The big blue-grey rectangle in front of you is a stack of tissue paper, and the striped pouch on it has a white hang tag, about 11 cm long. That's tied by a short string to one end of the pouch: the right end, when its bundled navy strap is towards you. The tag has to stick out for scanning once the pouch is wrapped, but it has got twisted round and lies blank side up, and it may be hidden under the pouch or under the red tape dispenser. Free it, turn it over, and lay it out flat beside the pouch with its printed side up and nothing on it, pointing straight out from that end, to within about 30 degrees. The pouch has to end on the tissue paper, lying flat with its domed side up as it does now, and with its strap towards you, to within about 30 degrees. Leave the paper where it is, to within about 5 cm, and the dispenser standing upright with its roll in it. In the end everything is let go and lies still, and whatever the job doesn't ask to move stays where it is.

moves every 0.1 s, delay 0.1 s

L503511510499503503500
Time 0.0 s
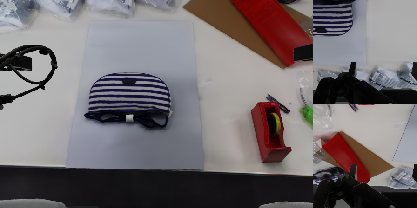C563 R591617339499585552400501497088e579579187 L417623337501588547400500501089e429578188

L506521520497505506500
L508530529496507509500
L512537534494509511493
L514539536494511513493
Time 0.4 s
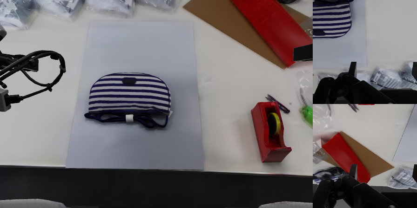C563 R591617339499585552400501497088e579579187 L418630342497589545400494505087e429573193

L515539536494512513495
L517539534495514513500
L519539532495515514500
L518534527496514512500
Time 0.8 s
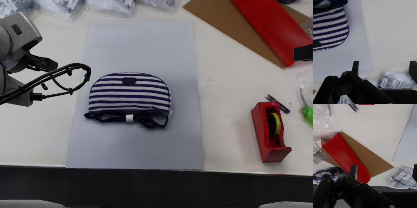C563 R591617339499585552400501497088e579579187 L423641351491590542403482518082e429564206

L520534525497515513495
L523534523497517513495
L519528519498514511500
L523530516498516511500
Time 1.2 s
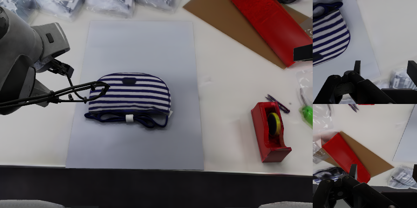C563 R591617339499585552400501497088e579579187 L429651356486590541410471532077e431557217

L524532515498518512500
L519525512499515510500
L522528510499516509500
L524530509499518510500
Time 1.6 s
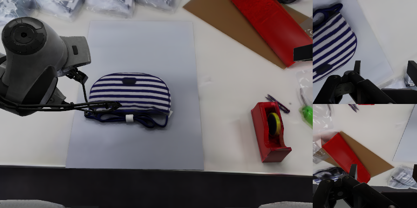C563 R591617339499585552400501497088e579579187 L436659359483589542419463546077e433554226

L519524507499514508500
L522528504498516508494
L525530503498518508494
L520524502499515506500
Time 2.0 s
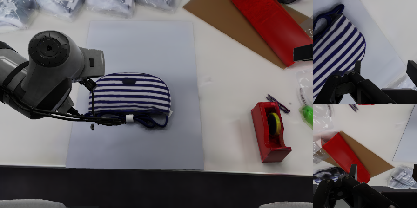C563 R591617339499585552400501497088e579579187 L443667360483588544432457559071e435553234

L524527499498516506500
L526529496498517506500
L522524497499515505500
L525528493498516504500
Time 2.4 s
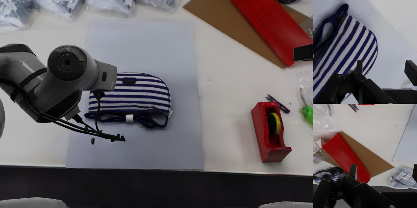C563 R591617339499585552400501497088e579579187 L450674358484588545446454571071e437552240

L527530490498517504500
L523526491498514503500
L525528487497515503500e501499526
L526529485496517503500e499500528
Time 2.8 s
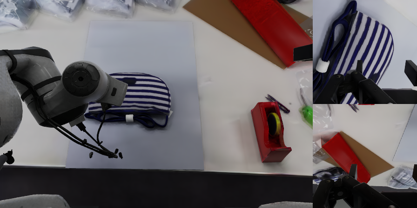C563 R591617339499585552400501497088e579579187 L457682355487588546461453579071e439551246

L523525487497515502500
L525526484496515501495
L524525484496515501495
L523524485496515501500
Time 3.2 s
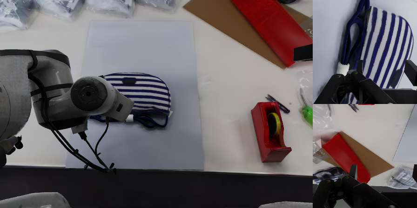C563 R591617339499585552400501497088e579579187 L462690348491589544477455586065e439551251

L518516491497510500500
L516513494497508499500
L514511495498507499500
L513510494498507499500
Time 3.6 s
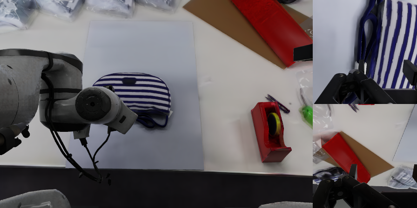C563 R591617339499585552400501497088e579579187 L466695344494591542488458590065e439552256

L513510495498506499500
L512508496498505499500
L511507497499505499500
L510506498499505499500
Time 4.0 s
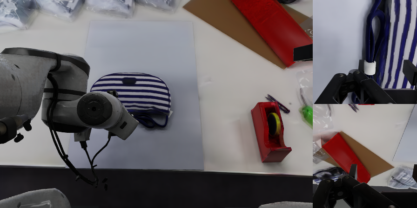C563 R591617339499585552400501497088e579579187 L468698341496592540493460591065e439552259

L510506498499504499500
L510506498499504499500
L509504500499503498500
L507502502
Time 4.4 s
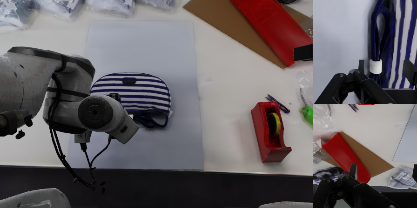C563 R591617339499585552400501497088e579579187 L469699339497592539498461592065e438552260

L506500504
L506500505
L506499504
L506499504
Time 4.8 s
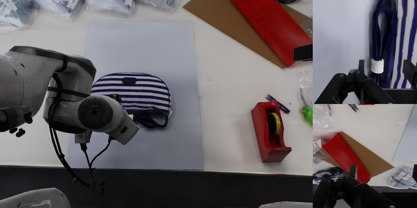C563 R591617339499585552400501497088e579579187 L469700339498592539498461592065e438552261

L505500503
L503500502
L502500501
hold
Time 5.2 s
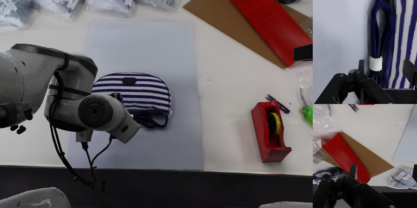C563 R591617339499585552400501497088e579579187 L470699340499592539498461592065e438552262

hold
hold
hold
L503507501500499501467
L508513502500498501467
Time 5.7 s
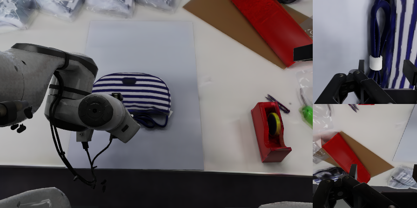C563 R591617339499585552400501497088e579579187 L471700340499592539497461592063e437553264

L511521505500499501469
L512526508500499502478
L510522508500499501488
L508523509
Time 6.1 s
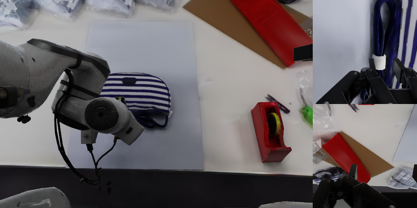C563 R591617339499585552400501497088e579579187 L473704340499592539497461592032e436554270

L505522509
L503519508
L502518507
L501516506
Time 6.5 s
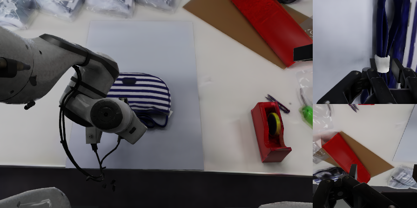C563 R591617339499585552400501497088e579579187 L475709342499592539496461592032e433556279

L500514506
L499512506
L499511507
L498513506
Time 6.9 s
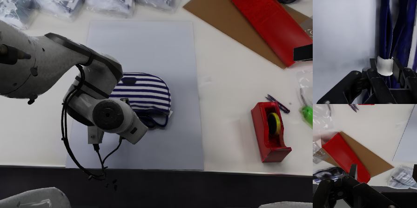C563 R591617339499585552400501497088e579579187 L475712343500592539496462592032e431558284

L498513505
L498512504
L498510503
L497508502
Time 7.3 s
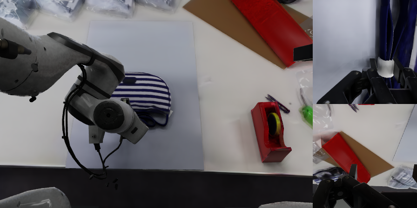C563 R591617339499585552400501497088e579579187 L476713344500592539496461592032e430559286

L497508502
L497507502
L497507502
L497506501
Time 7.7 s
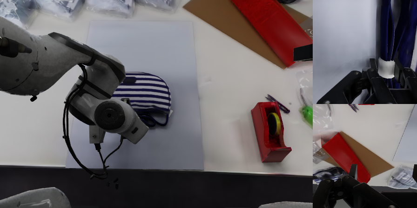C563 R591617339499585552400501497088e579579187 L476714344500592539496461592032e430560286

L496505501
L496505501
L496505501500500502468
L496506501500500502468
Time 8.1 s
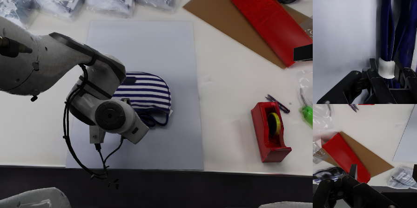C563 R591617339499585552400501497088e579579187 L476714344499592539496461592030e430560287

L496506500500500502471
L497506499499500502476
L497505499500500502476
L497505499500500502476
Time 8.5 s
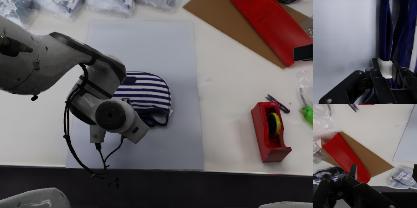C563 R591617339499585552400501497088e579579187 L476714344499592539496461592024e430560287

L497505499
L497505499
L497505499
L496505499
L496505499
L496505499
L496505499
L496505499
L500496499
L503486498499499502490
L513478501499498502490
L523469503500498502490
L532464508502499501490
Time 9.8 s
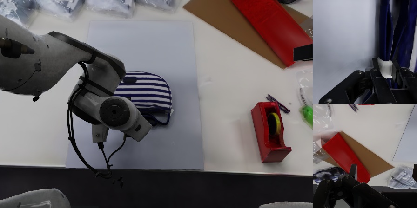C563 R591617339499585552400501497088e579579187 L478712344497593536493464593024e432559285

L539461512504499501490
L536464514504499502490
L536465516504499502490
L535467517504499503490
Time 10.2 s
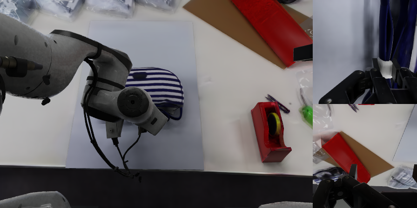C563 R591617339499585552400501497088e579579187 L491705346498593536489464593024e436558282

L531470517504499503490
L533470518504499503490
L536470518503498503490
L534472517503498503490
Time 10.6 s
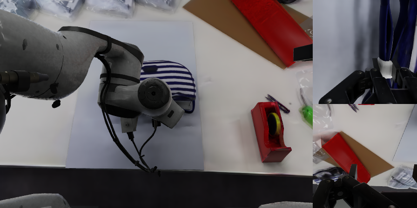C563 R591617339499585552400501497088e579579187 L501699349496593537487463592024e439557280

L537471517502498503490
L538471516501498502490
L536473515
L534465514501498502490
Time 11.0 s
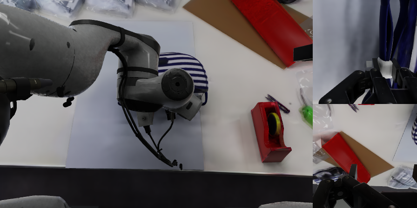C563 R591617339499585552400501497088e579579187 L512693353494592538484462591024e441558280

L532458513500498502490
L526448510500498502490
L521440507501498502490
L510451505502499503490
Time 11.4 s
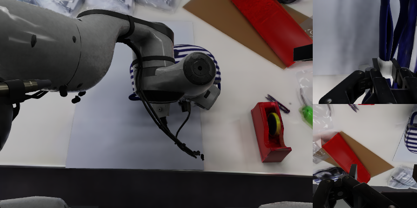C563 R591617339499585552400501497088e579579187 L522683355494593535480464591024e442558280

L501463504503500503490
L495476503503501504490
L493484502502501503490
L493488502502501503490
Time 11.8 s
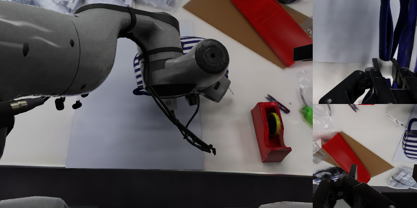C563 R591617339499585552400501497088e579579187 L524677355493593537479463590024e443556276

L493488501502501503490
L494488501502501502490
L496490500
L497493500
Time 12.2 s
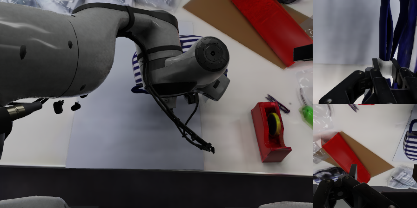C563 R591617339499585552400501497088e579579187 L523675356492592537480462590024e443556274

L497498499
L498502498
L499504499
L500503499
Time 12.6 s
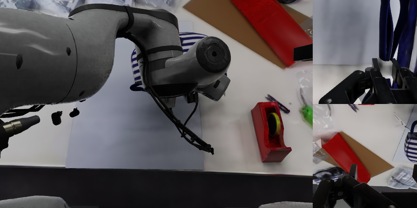C563 R591617339499585552400501497088e579579187 L522674355491592539481460590024e444555272

L501502501
L503501501
L503501501
L504501500
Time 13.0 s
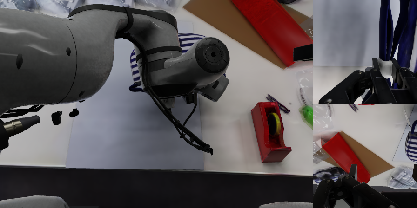C563 R591617339499585552400501497088e579579187 L521674355490592538481460590024e444555272

L504501500
L504501500
L504501500
L503501500
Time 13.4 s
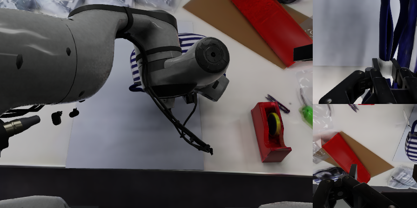C563 R591617339499585552400501497088e579579187 L521674356491592538481460590024e444555272

L503501500
L502501501
hold
hold
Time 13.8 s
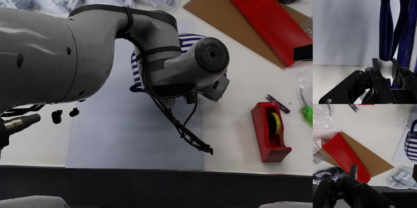C563 R591617339499585552400501497088e579579187 L522675355491592538481461590024e444555272

hold
L501498502
L500498502
L500499501
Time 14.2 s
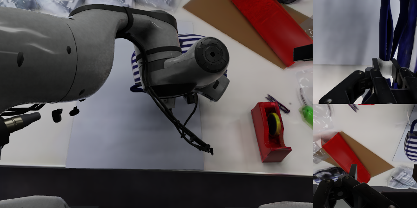C563 R591617339499585552400501497088e579579187 L522674355492592538481461590024e443555272

hold
hold
hold
hold
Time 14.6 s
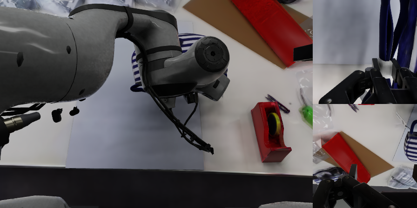C563 R591617339499585552400501497088e579579187 L522674356492592538481461590024e443555272

hold
hold
hold
hold
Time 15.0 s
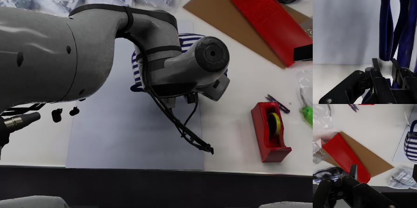C563 R591617339499585552400501497088e579579187 L522674356492592538481461590024e443555272

hold
hold
hold
hold
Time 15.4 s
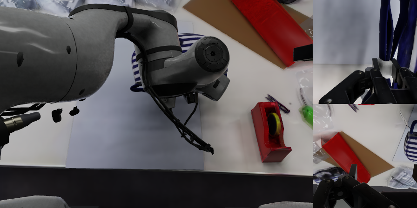C563 R591617339499585552400501497088e579579187 L522674356492592538481461590024e443555272

hold
hold
hold
hold
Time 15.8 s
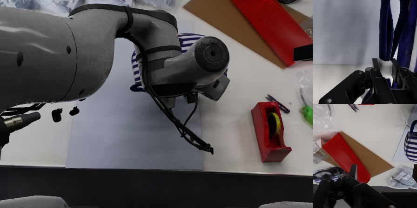C563 R591617339499585552400501497088e579579187 L522674356492592538481461590024e443555272

hold
hold
hold
hold
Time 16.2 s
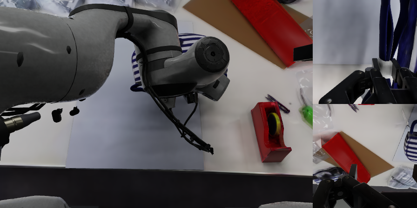C563 R591617339499585552400501497088e579579187 L522674356492592538481461590024e443555272

hold
hold
hold
hold
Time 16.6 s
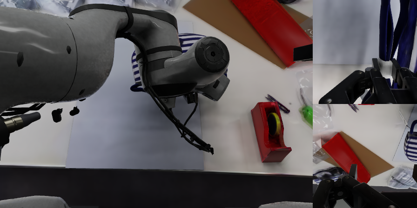C563 R591617339499585552400501497088e579579187 L522674356492592538481461590024e443555272

hold
hold
hold
hold
